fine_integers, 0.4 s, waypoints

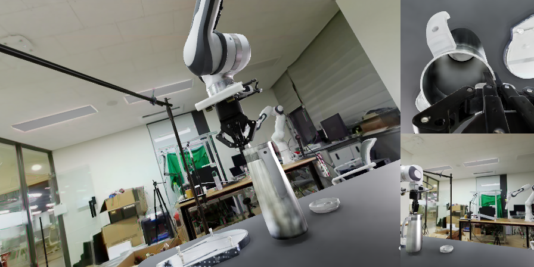R 581 272 234, 2 1 -100, 44 90 2, 5. Camera 18 389 207, 98 -3 22, 4 -95 -32
58097,27171,23375,7130,30426,264,474

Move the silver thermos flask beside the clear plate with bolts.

57008,31857,25010,12773,28747,5,3
